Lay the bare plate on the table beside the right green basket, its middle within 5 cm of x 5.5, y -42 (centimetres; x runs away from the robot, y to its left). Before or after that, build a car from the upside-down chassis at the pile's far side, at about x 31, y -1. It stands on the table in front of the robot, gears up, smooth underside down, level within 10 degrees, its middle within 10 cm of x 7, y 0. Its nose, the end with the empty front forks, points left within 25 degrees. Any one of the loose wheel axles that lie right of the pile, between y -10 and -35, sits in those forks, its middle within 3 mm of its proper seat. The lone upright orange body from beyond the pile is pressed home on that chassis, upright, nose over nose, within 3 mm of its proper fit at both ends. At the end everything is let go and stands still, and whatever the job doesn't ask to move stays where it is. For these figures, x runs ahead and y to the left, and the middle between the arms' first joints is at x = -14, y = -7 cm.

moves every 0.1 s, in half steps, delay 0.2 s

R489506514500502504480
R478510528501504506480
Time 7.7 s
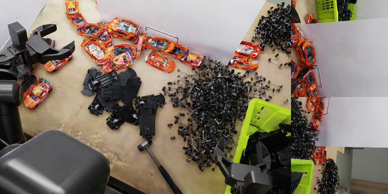C569 R566691291515525596599499485094e509715182 L431696381566527570573497432095e386722272

R448516559502506514483
R430526581503508521492e487518544
R412524596507506523500e482518551
R412532596505508524500
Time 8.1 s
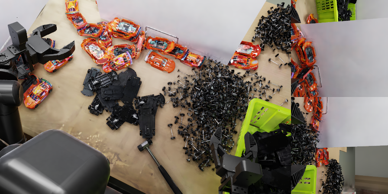C569 R561695298519527595597507479075e506718187 L431696381566527570573497432095e386722272

R408532600504508527500
R407532603504506527500
R407534599498504525500
R407542594492504526500
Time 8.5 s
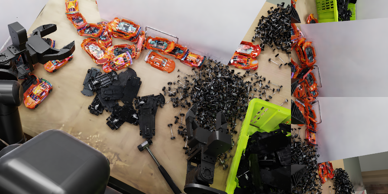C569 R545702318522528594593524471074e501721199 L431696381566527570573497432095e386722272

R407542590487500524500
R405550584481494525500
R404554578471488522500e548496599
R405560571461482520500e557486612
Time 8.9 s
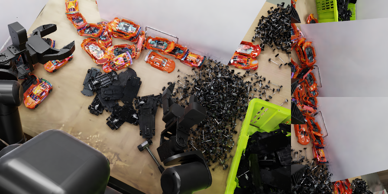C569 R526711336519539590586538466074e503723212 L431696381566527570573497432095e386722272

R412562557451474518500
R417566543444468517500
R426560535442466514500e558442629
R430562526440464513500e558428623
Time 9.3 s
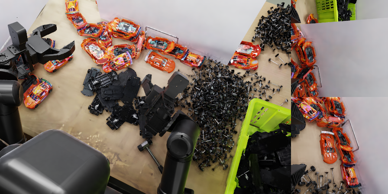C569 R506725348497567574584541465074e513719235 L431696381566527570573497432095e386722272

R441558521445466510500
R447554518449470508500
R459538512463478506500
R480524509478486501500
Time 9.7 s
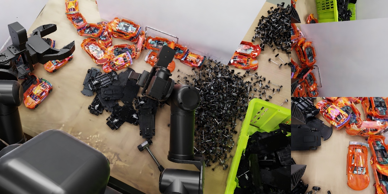C569 R491737352474589537588538471074e522706258 L431696381566527570573497432095e386722272

R493512503491494500500
hold
hold
hold
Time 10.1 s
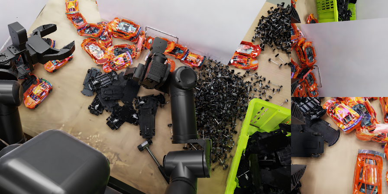C569 R487741353469593522590536474074e524695269 L431696381566527570573497432095e386722272

R495514504
R492526511500504500500
R492534511
R489536510e513488505
R490532507e518484505
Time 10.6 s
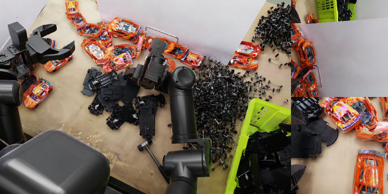C569 R485745355470592523589536473074e524695269 L431696381566527570573497432095e386722272

R498528505
R499516503499500498471
R500504500500500500471
R496498502500500500477
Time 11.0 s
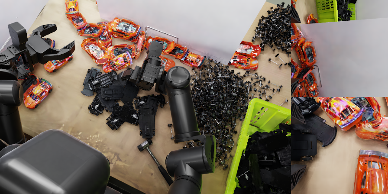C569 R484751356470593523589536472071e526693270 L431696381566527570573497432095e386722272

R498498501500500500489
R498498501500500500489
R498498501500500500489
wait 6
R506496508505502497490 L502502490496504495479
R510490517510502498490 L504504480491506491479
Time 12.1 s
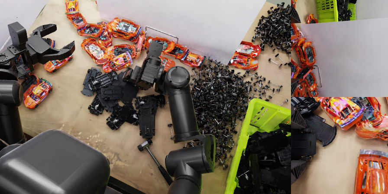C569 R483751356470593523589536472057e526693270 L431696381566527570573497432095e386722272

R510490517510504498490 L503508459482512480483
R513492518510504498490e529490495 L507512439473520471492e497500488
R508480512508500503490e535480499 L503514430467522467500e493500486
R511470504504494503490 L499520423464522466500
